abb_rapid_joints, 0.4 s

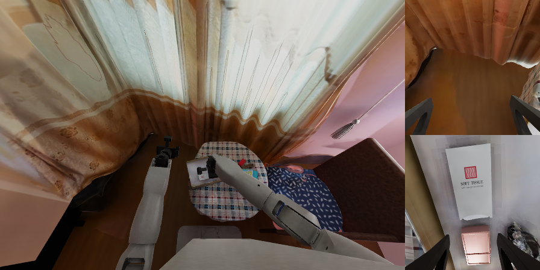R joints -22 -15 54 71 51 -32 71, 481 -10 61, -2 1 -100, 99 15 -2, 55. L joints -5 9 -1 -97 1 41 0, 599 279 222, 77 6 -63, -3 -99 -14, 89. Torso joints -275. Base. Camera 158 59 953, 60 0 -80, 0 -100 0
T_ROB_R: MoveAbsJ [-21.9,-15.4,54.1,70.8,51.5,-32.2,71.3], vmax, fine, tool0;
T_ROB_R: g_MoveTo 54.6;
T_ROB_L: MoveAbsJ [-5.1,8.9,-1.1,-96.6,0.6,40.8,0.0], vmax, fine, tool0;
T_ROB_L: g_MoveTo 89.4;
Set_torso [-275.0];
Set_base [0.0,0.0,0.0];

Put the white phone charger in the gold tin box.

T_ROB_R: MoveAbsJ [-20.9,-22.1,51.3,82.4,51.3,-36.5,75.9], vmax, fine, tool0;
T_ROB_R: g_MoveTo 55.6;
